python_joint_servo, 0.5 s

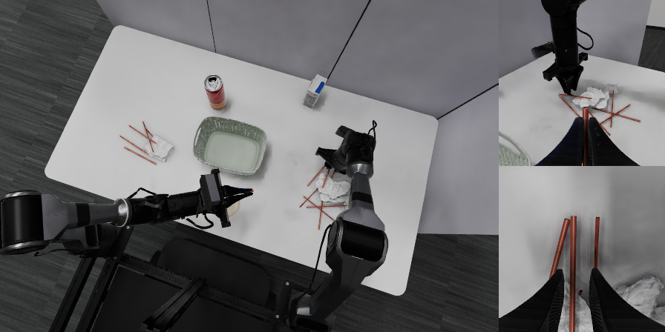R joints 3 124 -91 -1 63 10, 417 -281 42, -3 0 -100, -12 -99 0, 18. L joints -57 92 -36 1 -37 5, 234 -62 201, 51 -82 -27, -85 -53 0, 2. Camera 147 -100 945, 20 7 -98, 32 -95 0
right.servo_j([0.054, 2.164, -1.588, -0.014, 1.095, 0.169])
right.gripper.move(0.018)
left.servo_j([-0.998, 1.601, -0.629, 0.010, -0.642, 0.091])
left.gripper.move(0.002)

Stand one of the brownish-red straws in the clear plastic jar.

right.servo_j([0.059, 2.200, -1.545, -0.021, 1.009, 0.178])
right.gripper.move(0.011)
left.servo_j([-0.987, 1.793, -0.401, 0.016, -1.034, 0.097])
left.gripper.move(0.000)
